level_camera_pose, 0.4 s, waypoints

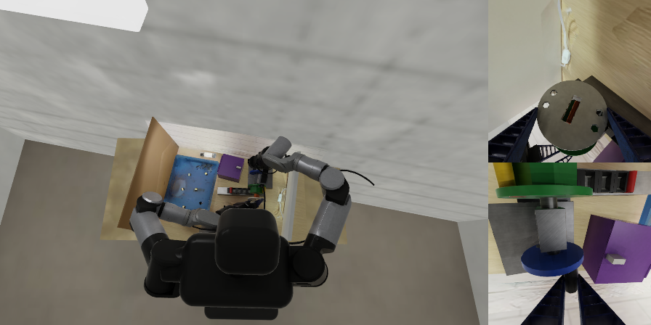R 63 1245 366, -25 97 1, -97 -25 4, 17. L 66 1266 198, 71 57 41, -63 77 3, 92. Camera 1362, 1 95 30, 100 -1 0
R516811342475597501403475504017 L517817300571557541437577503092

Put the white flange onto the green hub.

R516811341475597501403475504000 L516817302573553542440580503060
